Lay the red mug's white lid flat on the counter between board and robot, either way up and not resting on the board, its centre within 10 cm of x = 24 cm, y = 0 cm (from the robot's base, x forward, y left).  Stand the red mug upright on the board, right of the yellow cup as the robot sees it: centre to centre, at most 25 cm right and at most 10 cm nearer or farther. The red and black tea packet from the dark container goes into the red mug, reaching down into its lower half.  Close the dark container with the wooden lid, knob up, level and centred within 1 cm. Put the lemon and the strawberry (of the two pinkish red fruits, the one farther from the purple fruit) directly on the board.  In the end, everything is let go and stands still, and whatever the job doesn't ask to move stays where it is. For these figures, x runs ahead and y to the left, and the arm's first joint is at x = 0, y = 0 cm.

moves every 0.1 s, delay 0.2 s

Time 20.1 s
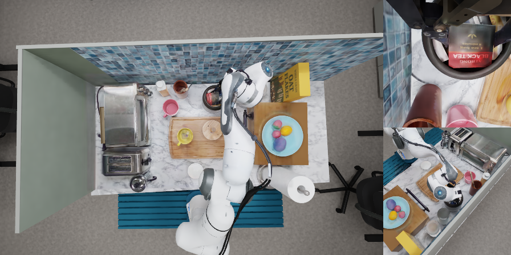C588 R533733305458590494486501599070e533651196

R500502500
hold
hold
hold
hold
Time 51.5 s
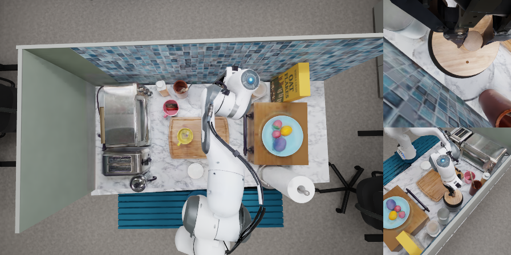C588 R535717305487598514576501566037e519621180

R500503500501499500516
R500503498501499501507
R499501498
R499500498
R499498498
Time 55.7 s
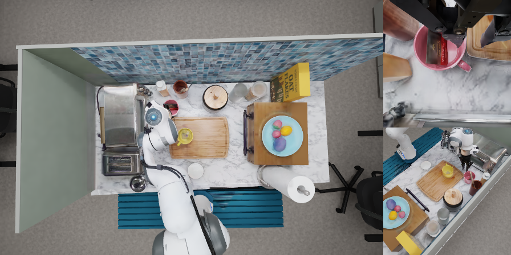C588 R461739278499599514497486599033e498612168

hold
R500499498
R500498497
R499498497
R499499497
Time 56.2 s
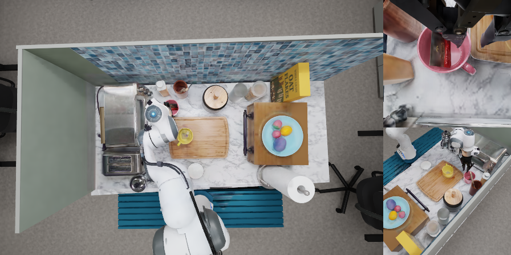C588 R462739280500599513497487599033e497613170

R499499497
R500499497
R500499498
R501499498
R501499498
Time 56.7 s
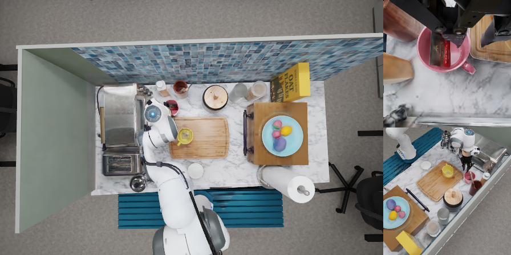C588 R462739279500599513497487599033e497613170

R501499498
R502507497
R503516496
R503523497
R501529501
R499531506
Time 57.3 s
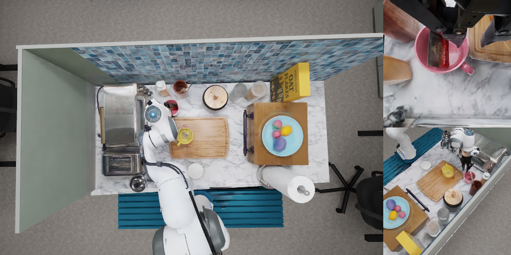C588 R463741278501599511498489599033e497614171

R497532509503500502500
R496525510503500502500
R496517509503500502500
R497509508
R497505508
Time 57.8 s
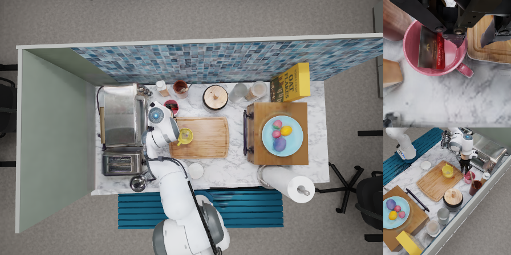C588 R463750277501599511498489599033e497616173

R497503508503500501466
R497503508502500501467
R498504506502500501469
R498504504501500501479
R499504502500500500488
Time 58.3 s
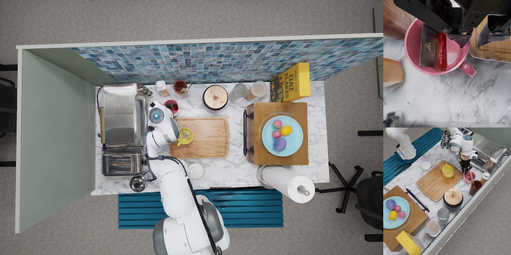C588 R463750279500599513498487599012e497616174

R500504499499500500495
R500492499499500500495
R500480499499500500495
R500470499
R500460498
R500461499
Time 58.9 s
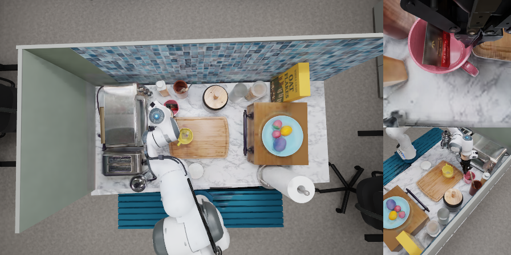C588 R463750280500599513498487599005e497616174

R499465498
R499472497
R498478497
R498481496
R498481497
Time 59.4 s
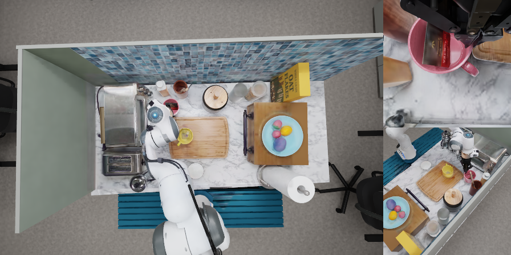C588 R463744280501599514498486599005e497614172

R498482497
R499486499
R499492499
hold
R499503499
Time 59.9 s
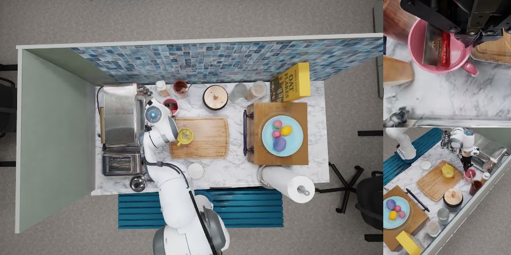C588 R463739280501599513498487599005e498613170

R499505499
R499505500
R499505500
R499504501
R500503501
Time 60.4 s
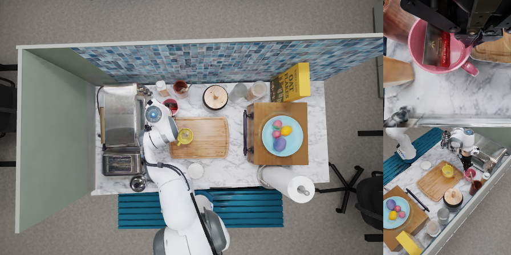C588 R463739279500599513499487599005e498613170

R500502502
R500500502
R499499502
R499499502
R499499502
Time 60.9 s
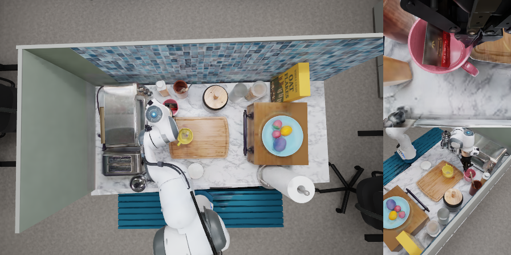C588 R463740279500599512498488599005e499612169

R517492492
R535485481
R557476467
R573468454
R580464445
R582463440
R581468438
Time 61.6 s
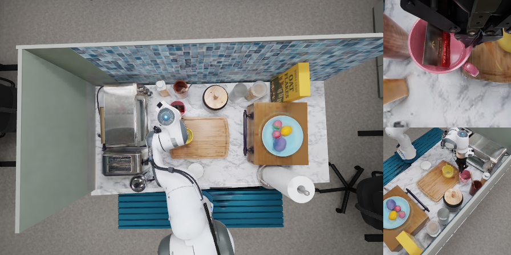C588 R481735272499599511498489599005e504607161

R580473437
R579487438
R578499439
R563524449
R549544459
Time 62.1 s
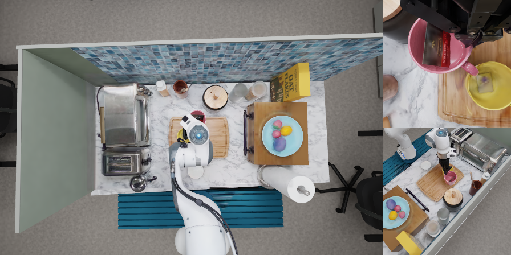C588 R513727253500599511498489599005e510599143

R526549474
R511546486
R502534497
R499524503
R499513504
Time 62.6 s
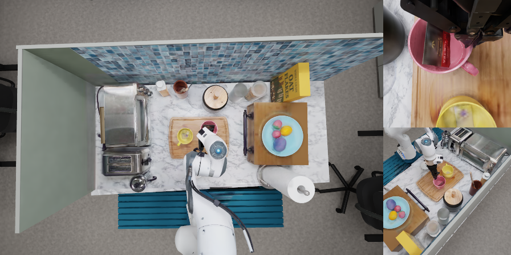C588 R525743242500599512498488599005e513598141

R499507503
R498506500
R498506499
R498506499500500500525
R498506499500500500525
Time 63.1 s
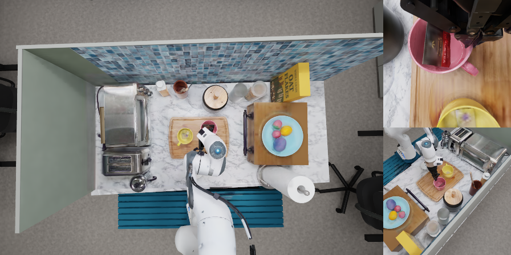C588 R525745244500599513498487599005e513599144

R498506499500500500524
R498504498499500500515
R499502498499500500506
hold
hold
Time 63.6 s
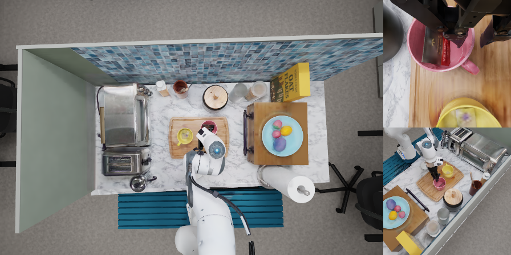C588 R525747244500599513498487599030e513599145

hold
hold
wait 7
R500484497
R500469495
R502449493
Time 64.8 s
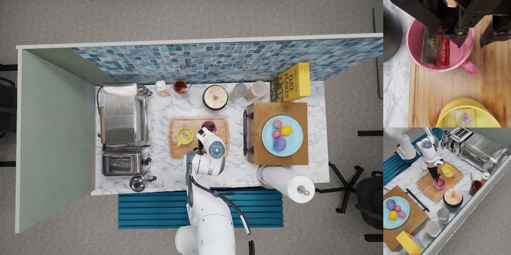C588 R525746244500599513498487599030e513599143

R504434491
R529437495499508500540
R554447500498516500540
R579463505497522500540
R594476510495526499539
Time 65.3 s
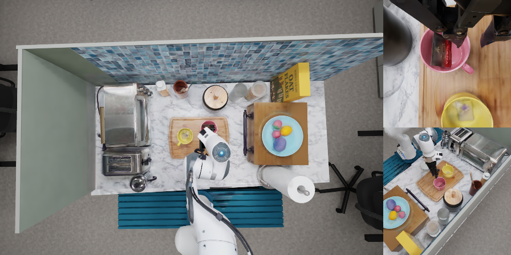C588 R528727243498599514503487599041e513597133

R598484514494527499531
R598489518493528499522
R597493521493528500514
R598496522493528500505
R598499523493528501500
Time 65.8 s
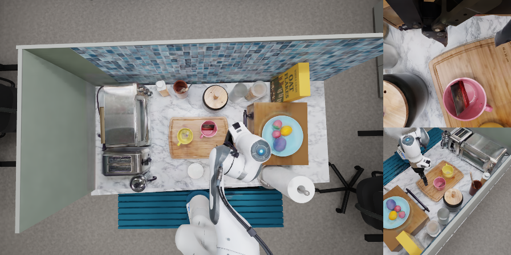C588 R562716246500599511535489593081e518598137

R597501525493529501500
R596503527494529502500
R596504528494529502500
R596507528494528503500
R596509528494528503500
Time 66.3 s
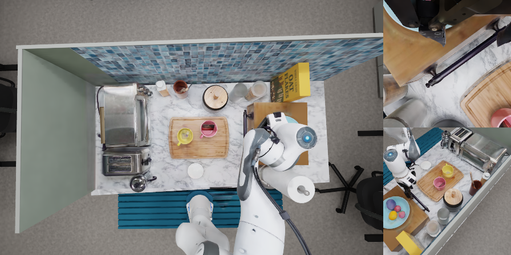C588 R597712252502600506565494576081e528606154

R585511526495525502500
R573513525495521502500
R548514520496514501500
R528513516497509501500
R514512511498505501500
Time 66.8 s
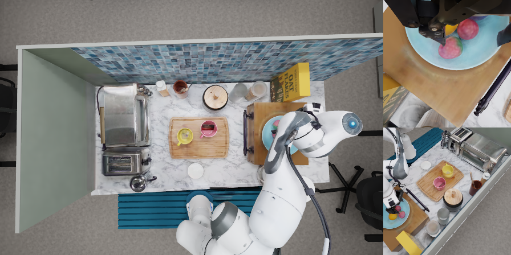C588 R624711258501600501583499556081e540619170

R507509507499504501500
R505508504499503501500
R505508501499503501500
R505509500
R504508500
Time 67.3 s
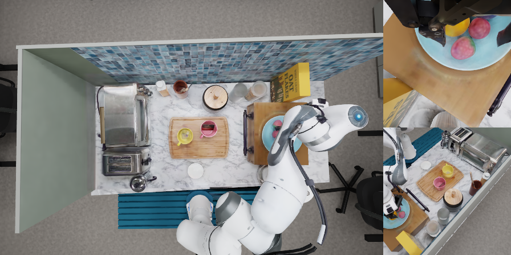C588 R627712261501600500585499553081e544625175

R502505501
R500502501
R498499501
R497498501
R497498500
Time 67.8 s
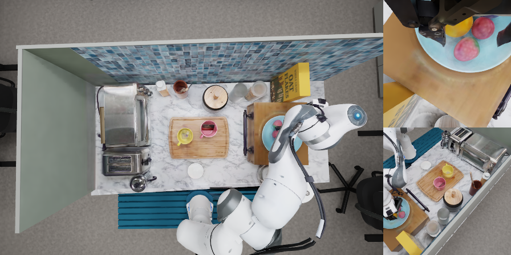C588 R629715261500600499586500552081e546627176

R498498499
R498499498
R499499498
R499499498
R499499498
R498499498
R497512499
R496526500
R497537500
R500543501
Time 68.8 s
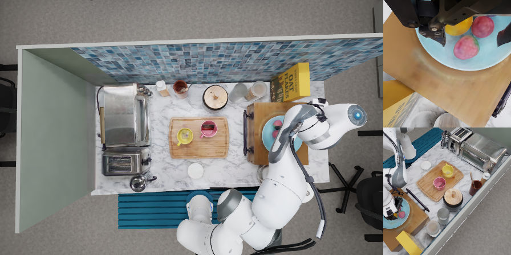C588 R627716261499600499585501552081e546628176

R504534502
R505523503
R506512504502500498460
R506505505502500498460
R507504505502500498460
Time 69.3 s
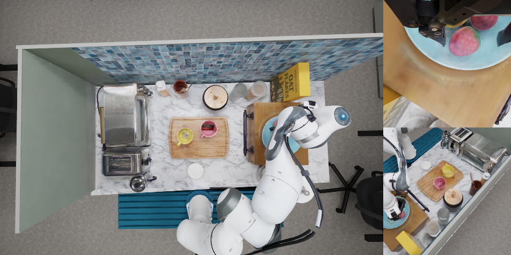C588 R626725260498600498586503552078e546628177

R506504505502500498460
R505504504502500498460
R503505502501500499460
R501490500500500500460
R500475500500500500460
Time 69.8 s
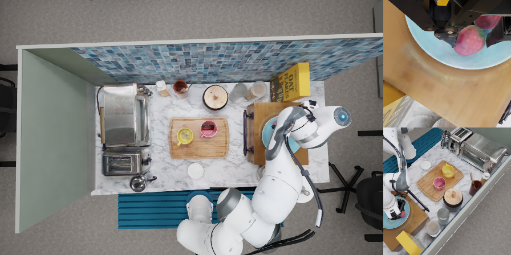C588 R627725261500600500586500552051e546628176

R500463500500500500460
R500452499
R498460496
R498472494
R498485493497500501490
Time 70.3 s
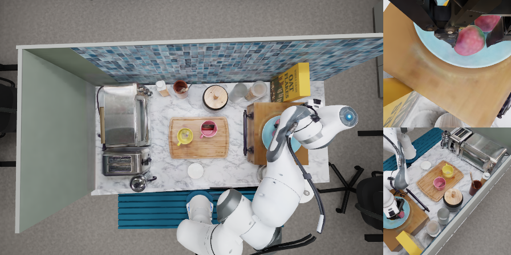C588 R628717263501600502585498552051e545627176

R497492493497500501490
R497494493497500501490
R499494495
R501494496
R502496497
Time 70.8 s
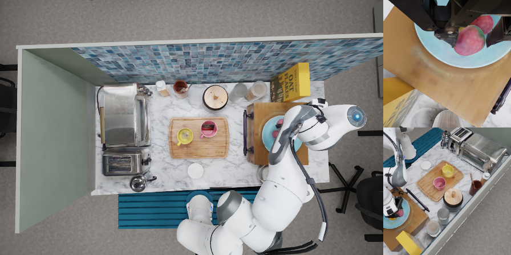C588 R627714262499600501585500552051e545626175

R503499498
R503501498
R502502499
R501502500
hold
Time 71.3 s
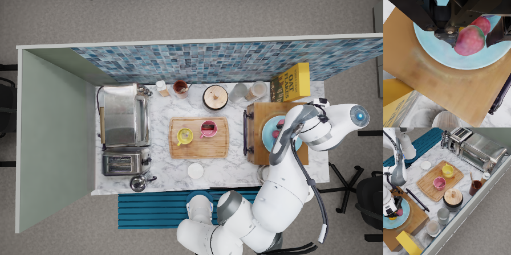C588 R627712261500600500586500552051e545626175

hold
hold
hold
hold
hold
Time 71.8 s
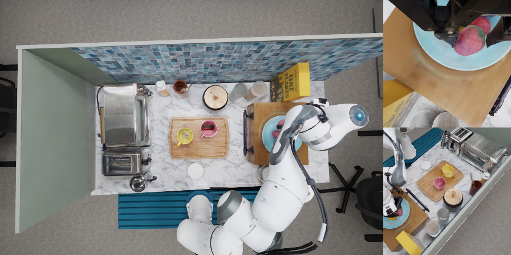C588 R627713261500600500586500552051e545626175

hold
R480496495
R459492489
R433499481
R414506474
R403518466
R399528461
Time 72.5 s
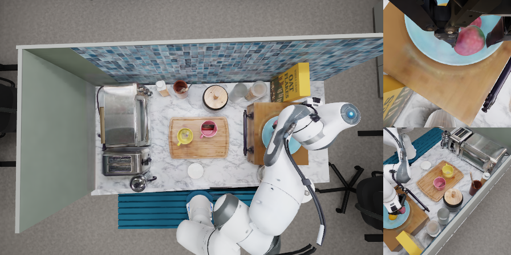C588 R616713260501600498586500552051e539620171

R400536457
R402540457
R404541458
R406541459
R408541460
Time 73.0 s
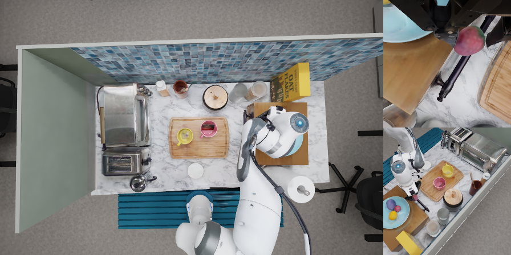C588 R583726251500600497586501552051e526607160

R410540461
R421544465
R432548468
R456547475
R476544481
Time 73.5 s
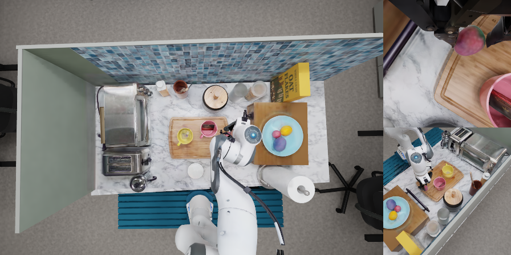C588 R552744242500600498585501552051e519603153

R491535489
R498528494
R498517497
R497509498
R500500500500500500490
